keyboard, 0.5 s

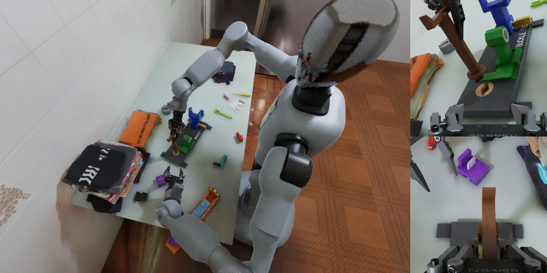R -175 887 590, -23 88 -43, -88 0 48, 22. L -162 941 445, -8 43 90, 90 42 -13, 61. Camera 1041, 0 82 57, 100 0 0

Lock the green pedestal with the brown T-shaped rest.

R> d1 f18 k1 e1 x22
